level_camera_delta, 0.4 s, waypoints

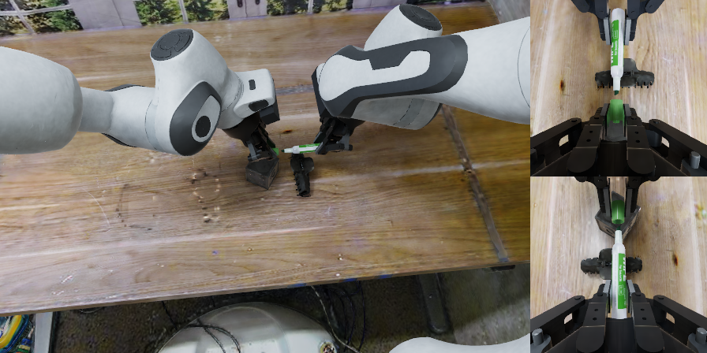R 115 787 528, -34 94 -5, -11 1 99, 16. L 6 787 515, 42 90 4, 11 0 -99, 15. Camera 892, 0 87 50, 100 0 0

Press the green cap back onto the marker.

R500500500500500500484 L519499502500500500485
